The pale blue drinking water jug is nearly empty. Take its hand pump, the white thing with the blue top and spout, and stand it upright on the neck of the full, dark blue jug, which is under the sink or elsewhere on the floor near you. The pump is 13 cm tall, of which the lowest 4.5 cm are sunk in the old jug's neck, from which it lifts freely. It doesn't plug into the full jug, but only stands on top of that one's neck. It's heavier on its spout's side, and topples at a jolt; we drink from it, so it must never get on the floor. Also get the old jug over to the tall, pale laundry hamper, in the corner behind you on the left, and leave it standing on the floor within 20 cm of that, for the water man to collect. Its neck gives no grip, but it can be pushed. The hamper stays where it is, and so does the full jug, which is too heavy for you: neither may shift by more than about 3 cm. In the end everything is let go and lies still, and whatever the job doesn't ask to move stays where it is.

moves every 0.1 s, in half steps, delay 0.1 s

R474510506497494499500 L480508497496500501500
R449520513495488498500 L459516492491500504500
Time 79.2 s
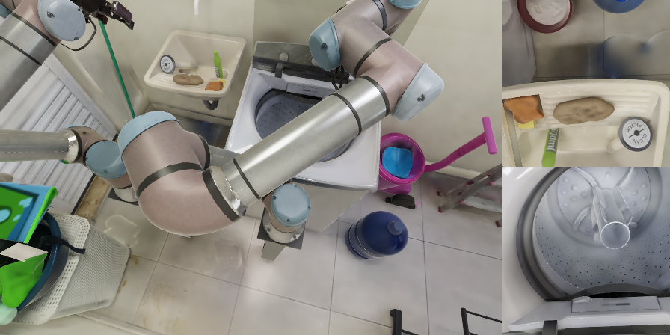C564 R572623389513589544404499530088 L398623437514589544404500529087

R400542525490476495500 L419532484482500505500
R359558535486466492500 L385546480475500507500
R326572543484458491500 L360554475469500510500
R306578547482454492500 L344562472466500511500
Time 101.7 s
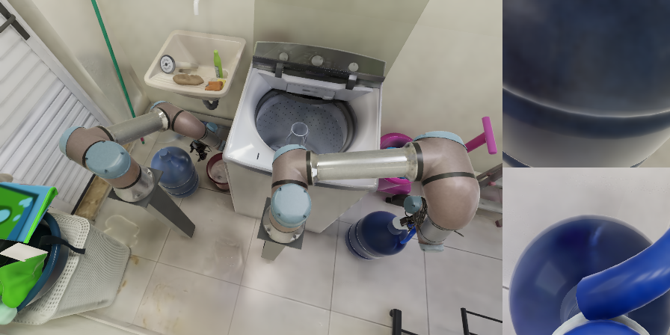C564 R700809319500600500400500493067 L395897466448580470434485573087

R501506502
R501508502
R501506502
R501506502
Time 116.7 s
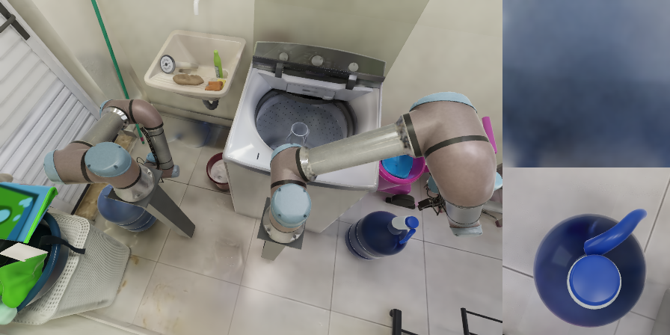C564 R699766326500600500400500492087 L317885395455580461434499575087

L492496484
L492496486
L492496486
L492498486
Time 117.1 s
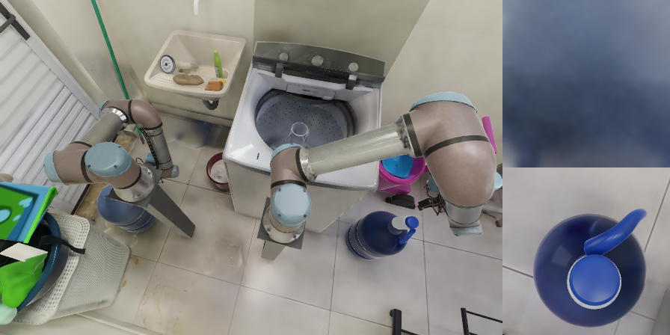C564 R699766326500600500400500492087 L316885394455580461434499575087

L493498488
L494498490
L496498491
L496498491
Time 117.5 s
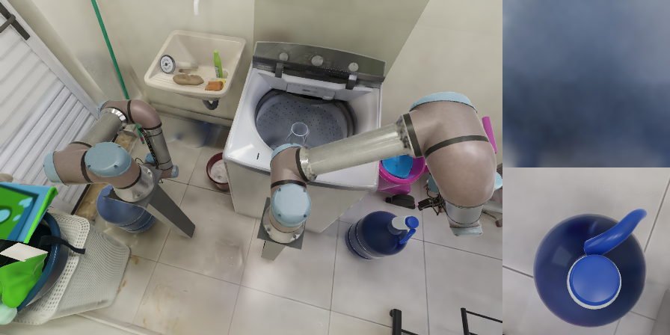C564 R699766326500600500400500492087 L316884393455580461434499575087

L500500500
hold
L503500501
L503500503
L504500505
L504500505
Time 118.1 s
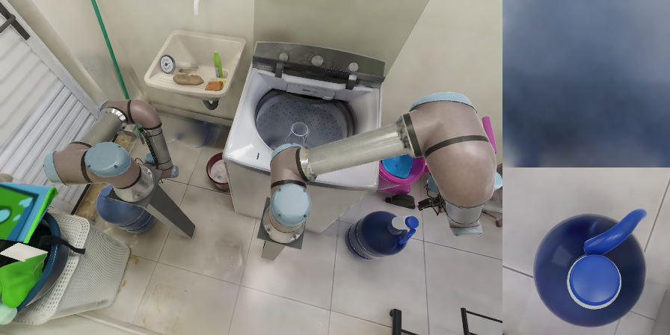C564 R699766326500600500400500492087 L316884393455580460434500575087

L502500506
L502500506
L501498504
L501498504
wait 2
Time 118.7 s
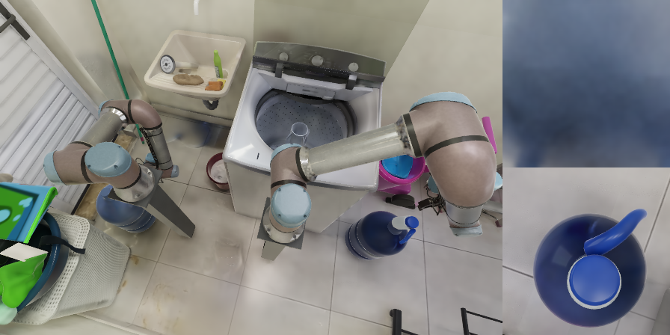C564 R699766326500600500400500492087 L316884393455580460434500575087

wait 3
L511486511
L523472521
L546442542
L565418558
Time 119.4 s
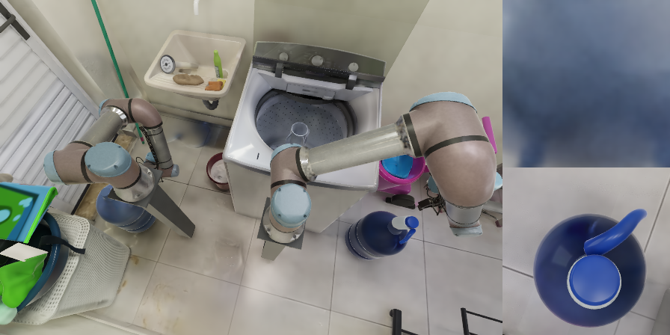C564 R699766326500600500400500492087 L317883395455580460434500575087

L578390569
L584370575
L584350573500496500500
L582334569
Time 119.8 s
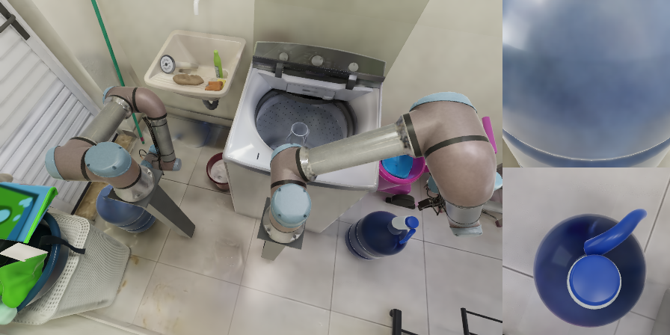C564 R699766326500600500400500492087 L326871403455580460434500575087

L572316560499494503500
L565304552497492503500
L556292545495490504500
L547284540495490504500
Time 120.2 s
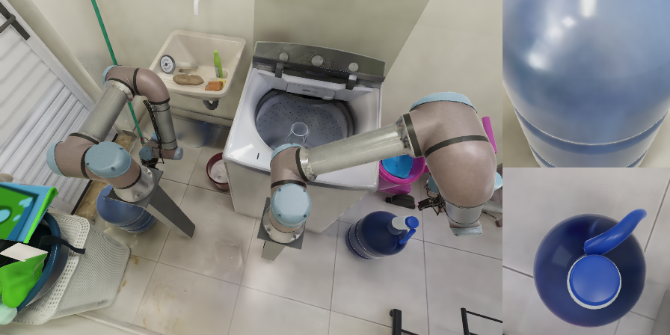C564 R699766326500600500400500492087 L335850411455579459432500573087

L541290534495490504500
L537298529495490504500
L530328523497492503500
L524356519497494503500
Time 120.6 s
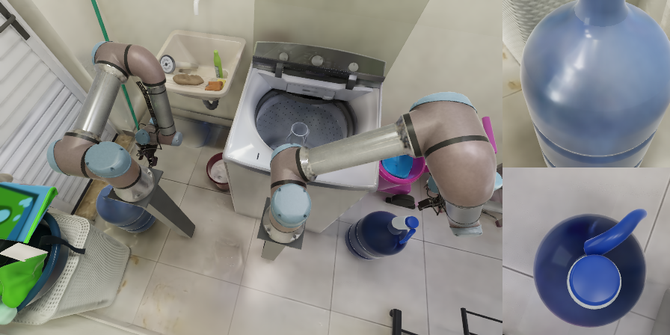C564 R699766326500600500400500492087 L340825415456578455429500570087

L517402511
L511438506
L505466502
L503484501
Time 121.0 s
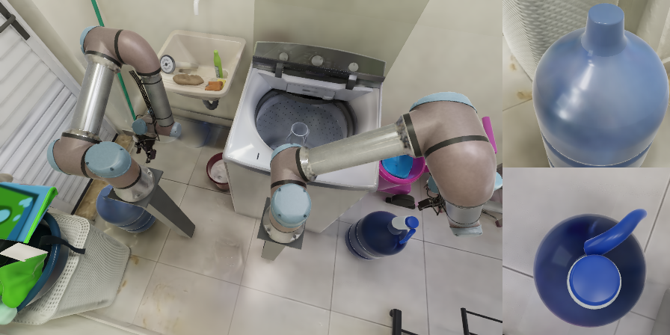C564 R699766326500600500400500492087 L343811417456577454427500569087

L501494502
hold
hold
hold
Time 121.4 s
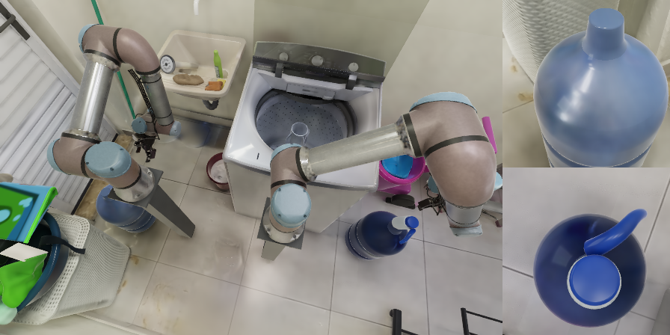C564 R699766326500600500400500492087 L343810417456577454427500569087

hold
hold
hold
hold
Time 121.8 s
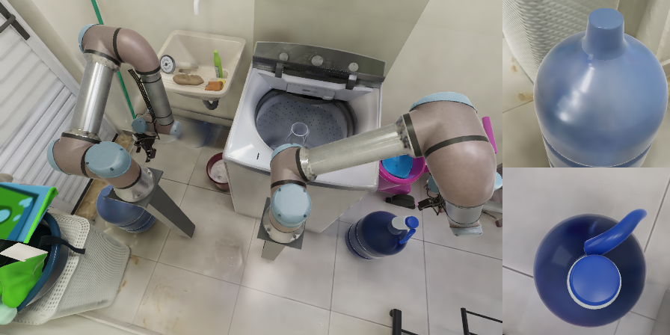C564 R699766326500600500400500492087 L343810418456577454427500569087

hold
hold
hold
hold
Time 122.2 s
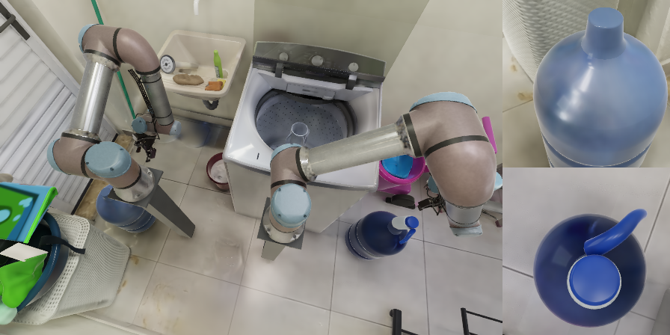C564 R699766326500600500400500492087 L343810418456577454427500569087

hold
hold
hold
hold
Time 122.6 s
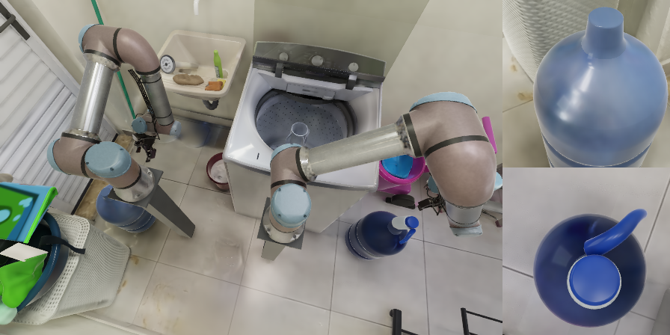C564 R699766326500600500400500492087 L343810418456577454427500569087

done
